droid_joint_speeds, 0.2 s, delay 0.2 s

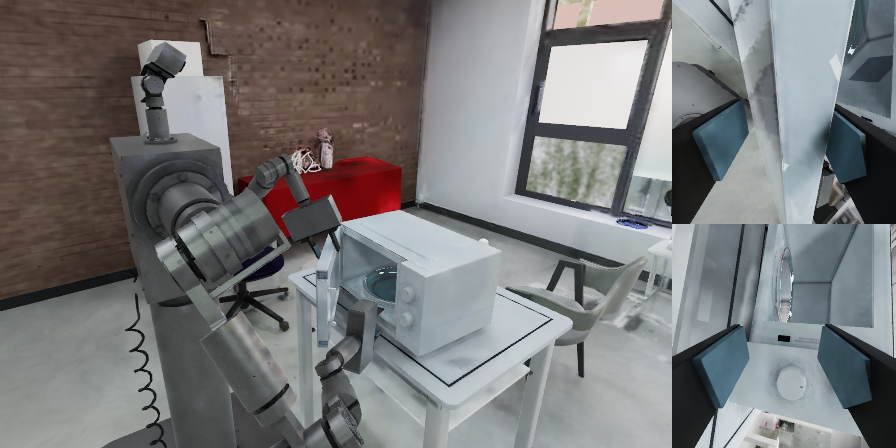R joints 113 -57 11 85 -80 -32 -147, 446 -202 109, 83 51 -21, 18 12 98, 55. L joints -135 -109 159 -95 -23 105 -133, 426 15 237, 32 -27 -91, 68 -60 41, 55. Torso joints 30. Base. Camera -109 -891 705, 50 80 -34, 85 -53 0

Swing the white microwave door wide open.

[0.05, -0.14, 0.00, -0.08, 0.21, 0.01, -0.22, 0.50, 0.04, 0.18, 0.00, -0.31, -0.14, 0.03, 0.22, 0.37, 0.000, 0.000, 0.000, 0.00]
